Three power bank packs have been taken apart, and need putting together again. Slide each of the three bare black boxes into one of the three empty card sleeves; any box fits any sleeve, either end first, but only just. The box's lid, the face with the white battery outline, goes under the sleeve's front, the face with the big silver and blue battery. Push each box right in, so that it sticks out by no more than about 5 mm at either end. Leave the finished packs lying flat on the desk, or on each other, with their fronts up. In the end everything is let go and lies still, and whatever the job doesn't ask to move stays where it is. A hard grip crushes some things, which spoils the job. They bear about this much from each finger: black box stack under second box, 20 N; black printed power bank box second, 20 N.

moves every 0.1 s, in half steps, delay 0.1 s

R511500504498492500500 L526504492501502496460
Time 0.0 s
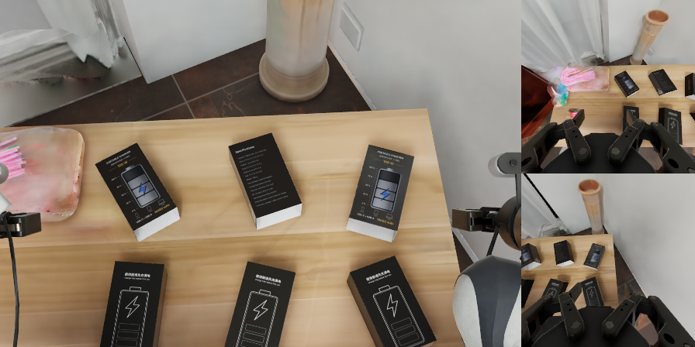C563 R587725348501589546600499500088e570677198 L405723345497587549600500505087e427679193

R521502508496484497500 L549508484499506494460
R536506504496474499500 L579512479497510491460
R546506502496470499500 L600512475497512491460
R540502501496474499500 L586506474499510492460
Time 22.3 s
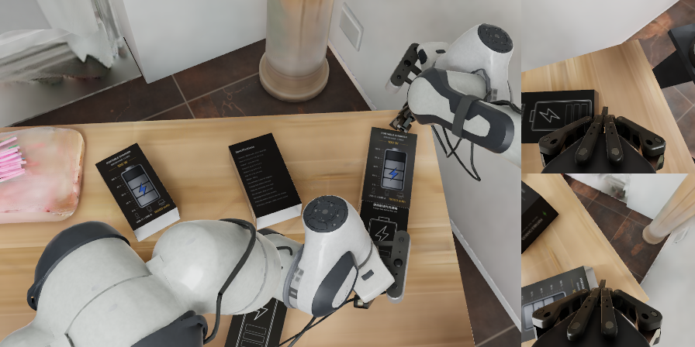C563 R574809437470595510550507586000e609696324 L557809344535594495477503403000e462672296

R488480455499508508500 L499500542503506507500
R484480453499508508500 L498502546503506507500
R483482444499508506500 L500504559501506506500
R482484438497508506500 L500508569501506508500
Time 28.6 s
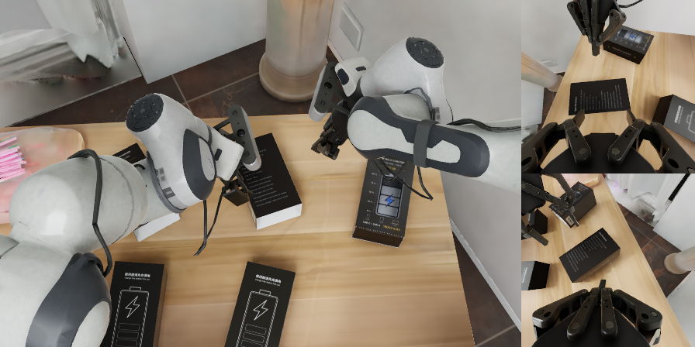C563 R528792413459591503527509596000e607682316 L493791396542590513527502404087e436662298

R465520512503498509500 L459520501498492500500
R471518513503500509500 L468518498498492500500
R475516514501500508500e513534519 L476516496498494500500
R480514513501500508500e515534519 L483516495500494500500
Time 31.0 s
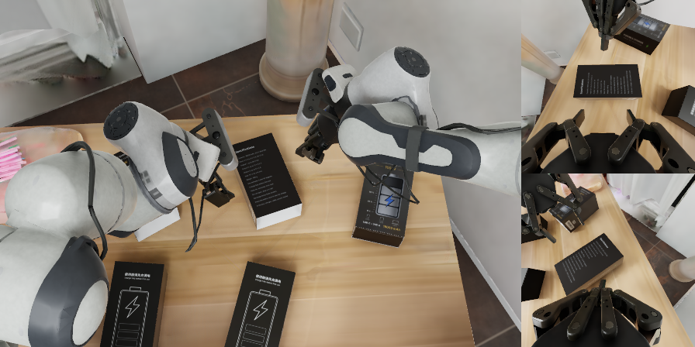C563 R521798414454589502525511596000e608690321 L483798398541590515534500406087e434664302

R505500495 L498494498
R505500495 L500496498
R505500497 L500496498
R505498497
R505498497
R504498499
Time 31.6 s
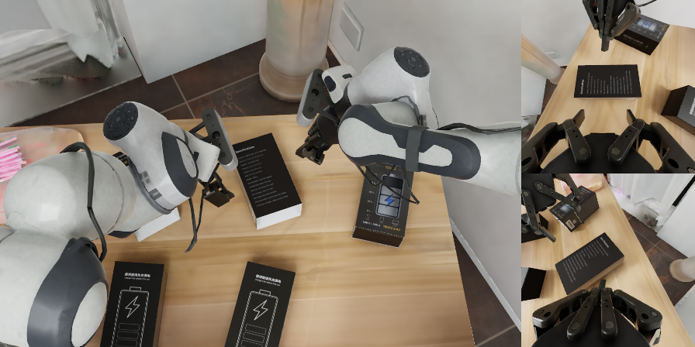C563 R521798414454589502524511596000e608690321 L483797398541590515534500406087e434664301

R504498499
R504498499
R504498499
R504500499
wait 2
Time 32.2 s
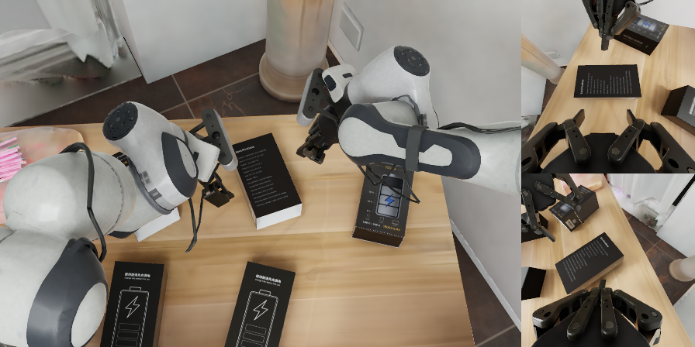C563 R521797414455589502524511596000e608689321 L483797398541590515534500406087e434664301

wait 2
R507516493502500500500 L509516506500498498500
R514530488504498503500 L521532510
R509552495 L519554509
R501566508506498501500 L517574509502500498500
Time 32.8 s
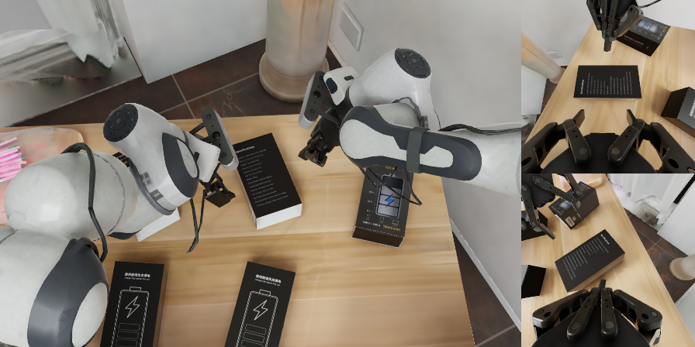C563 R523800413455590501524511596000e608690321 L484798398542590516535500406087e434664302

R487570514506498503500 L514582513
R473572516505498505500 L515584517
R459562513503500507500 L521568522
R455552512503502507500 L528552527500500498500
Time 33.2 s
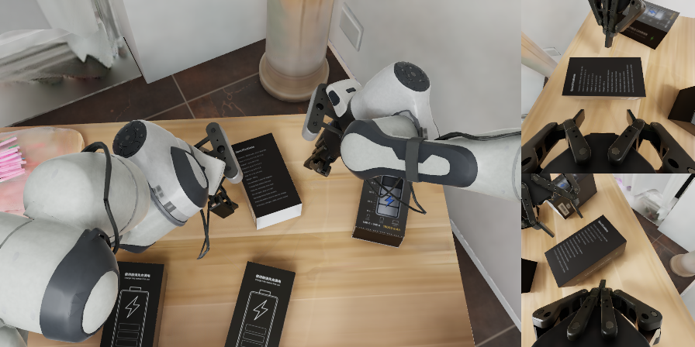C563 R525808411458591501525510596000e608691322 L485808397540590516536501407087e436668306

R458534509503502507500 L529534529500500500500
R462518506503502505500 L527522529
R463510502503502505500 L530514528
R464506500503502505500 L528510525
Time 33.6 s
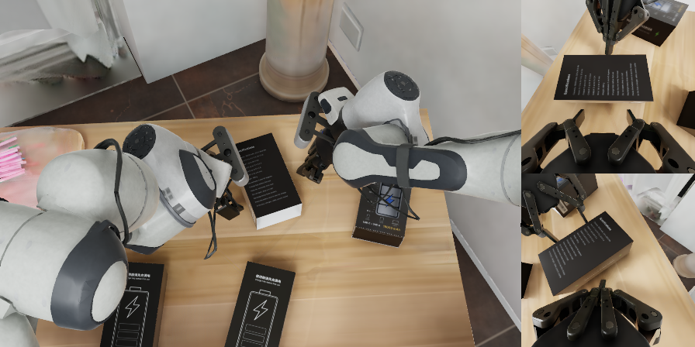C563 R521812410457591501525511596000e606693325 L488812398540590516536501407087e437672310

R460504497503500507500 L529508521
R456502494503500509500 L527506519498502500500
R459496493503500509500 L524502514
R459490489500500510500 L521498510
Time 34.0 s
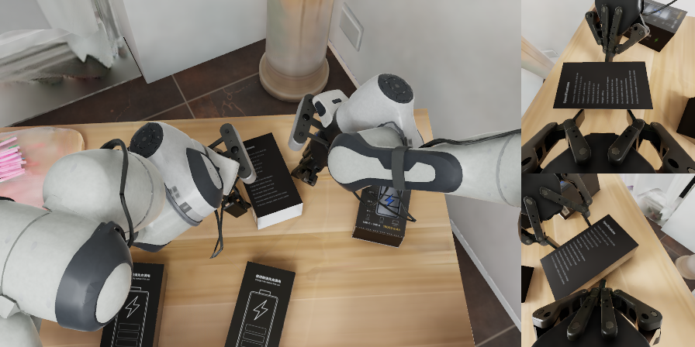C563 R518812409457590501525511596000e605693325 L491811399541589517536501407087e439672310

R465476490498500510500e514510498 L513486504496502499500
R464460486496500511500 L512472500
R466442484496500511500 L514452498
R467430482496500510500 L515432496
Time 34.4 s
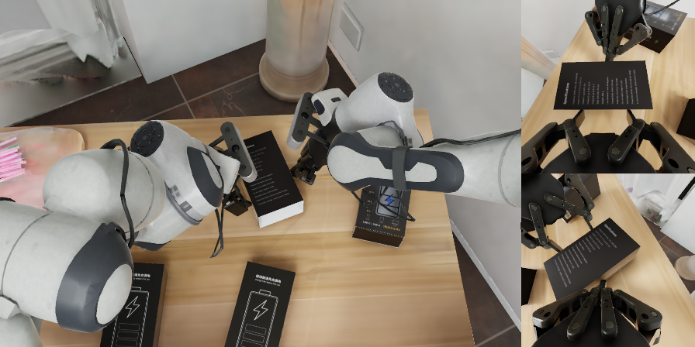C563 R518810409456590501525511596000e606693324 L491810400541589517536501407087e439671309

R467444482496498510500 L515442495
R467464478497498508500 L516458493
R467482478495498505500 L516480491496502501500
R467492478495498505500 L516494493494504501500
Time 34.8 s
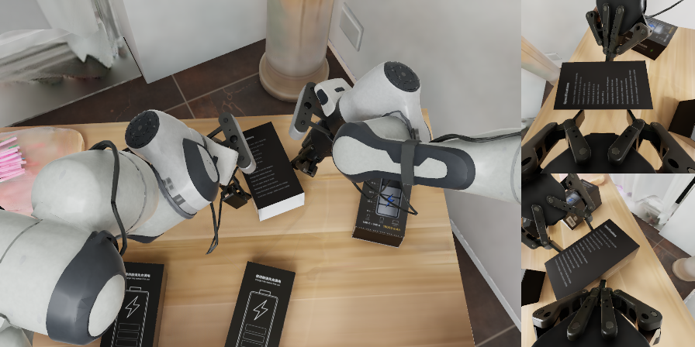C563 R518802409455589501525511596000e608691322 L491802400542589517536501407087e438668306

R467494480495498507500 L515500495493504503500
R466494484497500508500 L514498498
R466492486497500508500 L514498500
R468490488499500508500 L516496503
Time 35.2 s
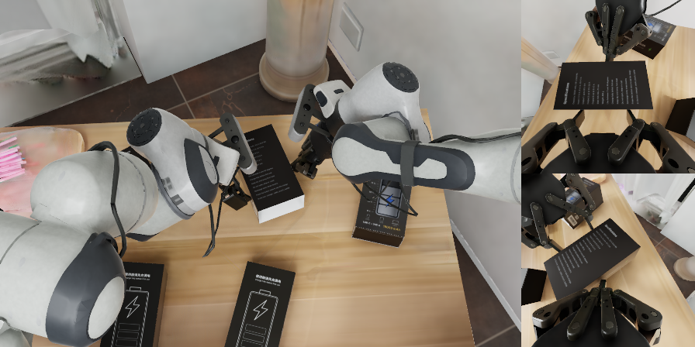C563 R518803408455589500525512596000e608691322 L491802399541590515536500407087e438668305

R469490491499500508500 L516494503
R469490491499500508500 L517494505
R470480487499500508500 L521484506496502489500
R472472485497498508500 L525474508493504481500
R472460485497498506500 L525462508485502471500
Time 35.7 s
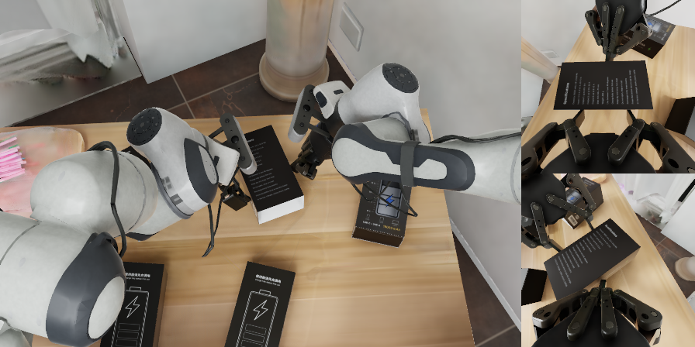C563 R517803407455589500525512596000e608690322 L491802398541590514535499406087e437667305

R471450489497498506500 L527452511482502462500
R471442493499496506500 L529448519477502455500
R470436495499496506500 L532448524474500449500
R470434497497494506500 L532446526472496448500
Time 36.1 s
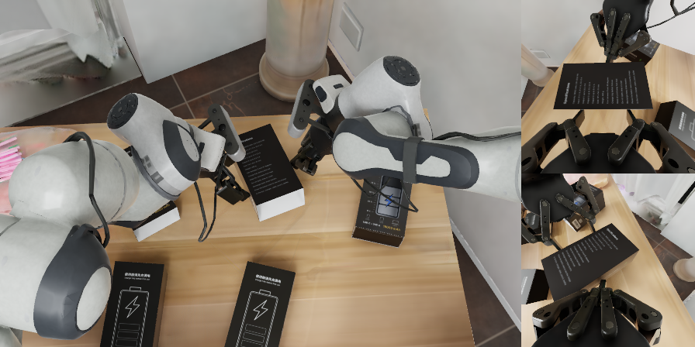C563 R517797407455590500524512596000e608688320 L491797398554584504535482408087e433667306

R472432499497494506500 L534446526470492448500
R471432501497494506500 L534448528469490448500
R471432501499496508500 L534448528469488448500
R469432501499496508500 L533448530467486447500
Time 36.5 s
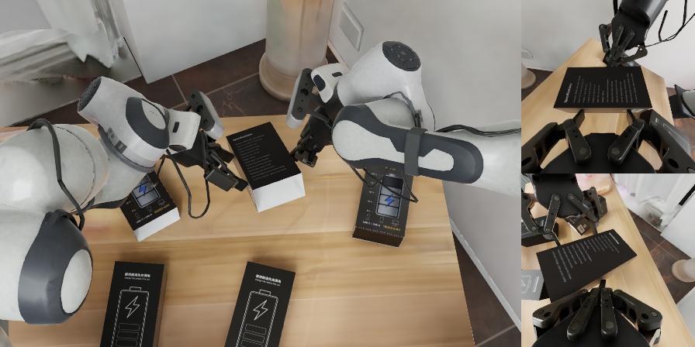C563 R517789407457590499522512597000e608685318 L492789398570571493532460414087e427668308

R470432499499494508500 L533446530464482449500
R470432497497494508500 L531444530462480449500
R470432497497494508500 L531440532462478451500
R468432496497492508500 L529440533464476451500
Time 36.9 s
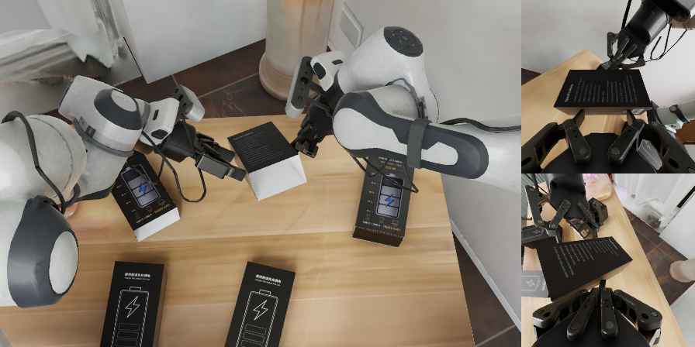C563 R516781408457590499522511597000e607682315 L493782397584552487526439425087e422671312

R466434496497492508500e501496496 L527438533464476453500
R467434494497492508500e500498498 L523440530463474457500
R465434494496492510500 L520440528461472459500
R465434494496492510500 L518436523462470461500
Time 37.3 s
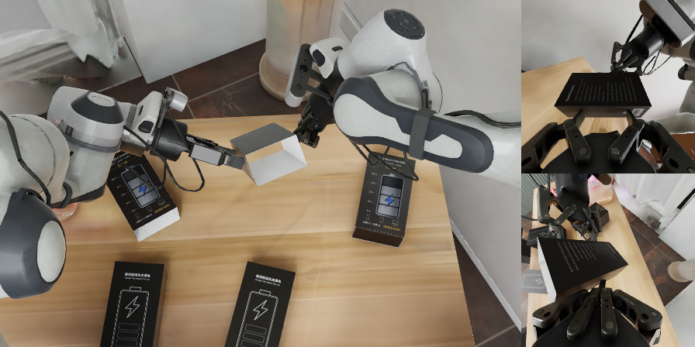C563 R517773409459591498520511597000e607679313 L493774397594533487519421441087e417673314

R463434493496492510500 L515434519461468465500
R461432491496492510500 L514436515459468466500
R461432491496492510500 L514438511459468468500
R459430489496492510500 L513436508458468472500
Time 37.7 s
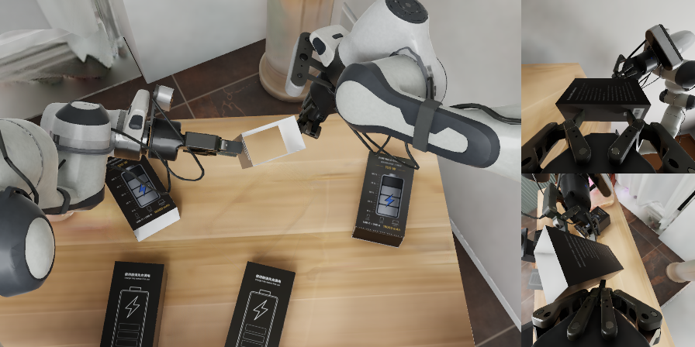C563 R517765409460592497519511598000e607678312 L494766398599515494512409461087e414673313

R459430489496492511500 L513438506458468474500
R458430487496490511500 L511440504457466476500
R456430484496490511500 L512442500457466480500
R455456480500490512500 L509464493454464482500
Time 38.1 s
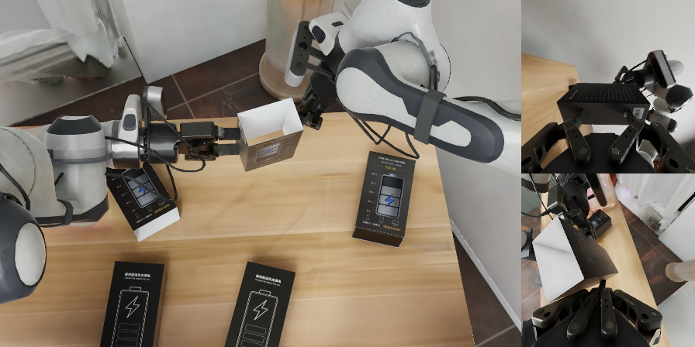C563 R517758409461592497517511598000e606676311 L494758399600503506504402482087e413670310

R453482476502492511500 L510484490454466484500
R449514479500490512500 L510514492453466488500
R444540484497488516500e507532528 L509534495453466490500
R443550490499488516500e510538534 L508546501453466492500
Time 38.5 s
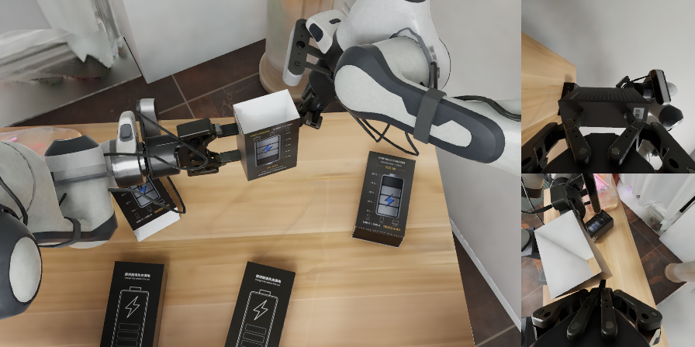C563 R517757407462593496515510598000e605675310 L494756397598498521497400506087e414666305

R442554496499490516500 L510550504453466492500
R441554500499490516500 L508550501452468494500
R441554502499490516500 L508550503450468495500
R440554504499490518500 L508548501450470497500
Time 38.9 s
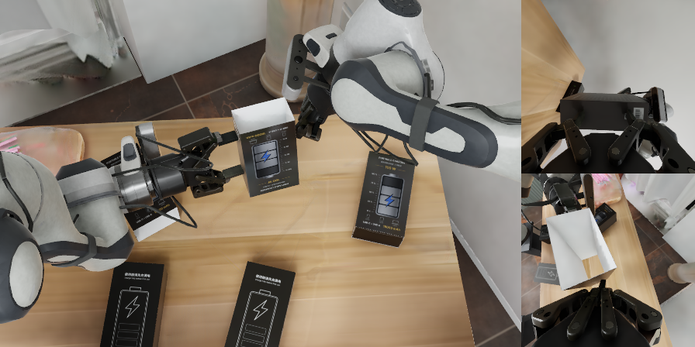C563 R517765405464593494513511599000e605676311 L494765397593501536490405528087e415665304

R440554504499490518500 L508548499449472499500
R440556506501490518500 L511546498449474501500
R442556506501490516500 L511544496449474501500
R442556506501490516500 L513544496449476503500
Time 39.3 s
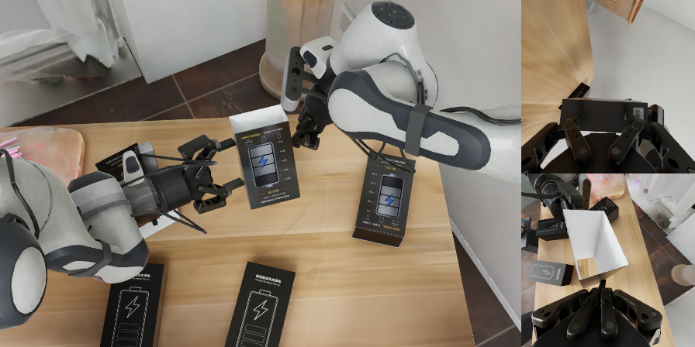C563 R516773405463593493510512599000e606679314 L493773397588511547484415550087e417664303

R442556506501490516500 L515542496451476504500
R444558508501492516500 L516542499450478506500
R444558508501492516500 L518542499450478506500
R443558510501492516500 L522550500448484507500
